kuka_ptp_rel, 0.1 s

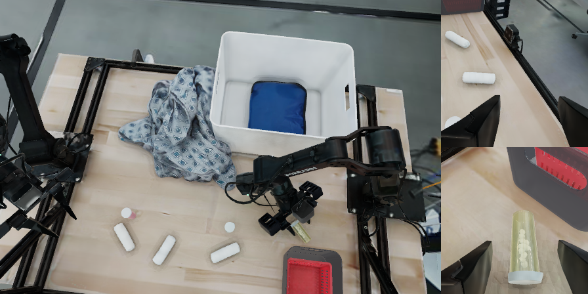R joints 7 119 64 -70 -35 -140, -115 -244 39, -54 -51 -67, -69 72 0, 49. L joints -70 36 34 -34 -31 -32, -193 306 221, -50 -70 -51, -85 50 15, 44. Camera -230 -25 873, 36 3 -93, 11 -99 2

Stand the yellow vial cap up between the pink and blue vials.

R: PTP_REL {A1 0.19, A2 0.08, A3 -0.37, A4 0.60, A5 -0.09, A6 0.20}
R: GRIP(45.9)
L: GRIP(44.1)
